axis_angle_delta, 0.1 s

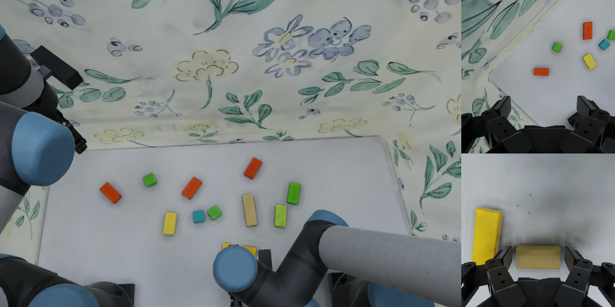R 67 -9 20, 0 0 -100, -100 1 0, 67. L 329 308 319, -3 -1 -100, -65 -76 3, 85. Camera 9 -10 931, 40 0 -92, -5 -100 -2

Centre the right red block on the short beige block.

right position: 0.0 -0.1 0.6; rotation: 0.73 -0.56 -0.39 0.1; gripper: 6.7
left position: 0.0 0.0 0.0
